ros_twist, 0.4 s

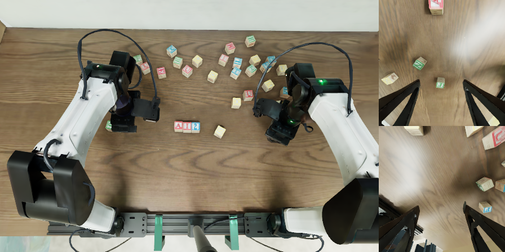R 282 -248 123, -1 0 -100, 87 -49 -1, 79. L 315 204 119, 0 0 -100, -100 2 0, 80. Camera 63 34 787, 32 -2 -95, 0 -100 2

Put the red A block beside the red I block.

finished: true
